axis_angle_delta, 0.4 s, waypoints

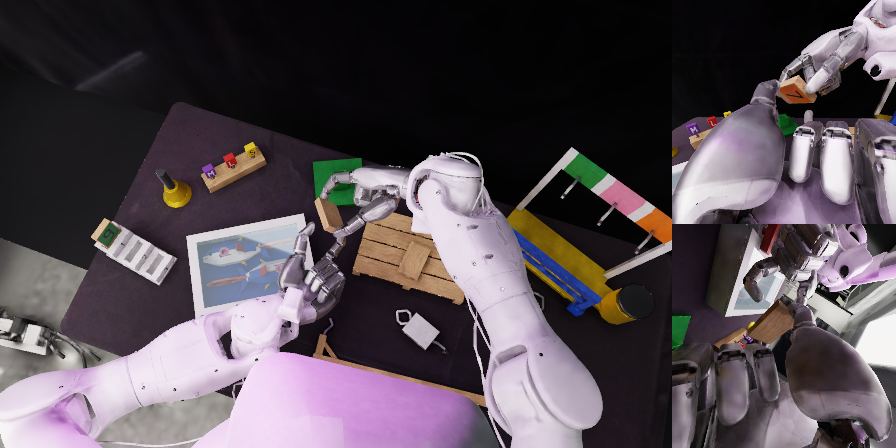R 483 115 180, -61 50 -62, -78 -53 34, 69, tips -61 -55 199, -59 -139 199, -27 -77 97, -7 -80 91, 11 -88 81. L 446 122 179, 90 -15 41, 19 -70 -69, 62, tips -56 60 196, -55 131 197, -27 77 97, -6 80 92, 12 87 83. Camera 179 28 1032, 32 10 -94, 28 -96 0

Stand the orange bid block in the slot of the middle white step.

right position: 0.0 0.0 0.0; rotation: 0.94 0.02 0.34 0.1; gripper: 2.5
left position: 2.0 -0.3 0.8; rotation: -0.01 0.15 0.99 0.6; gripper: 6.4; thumb: 0.0 0.0 0.0; index: 0.0 0.0 0.0
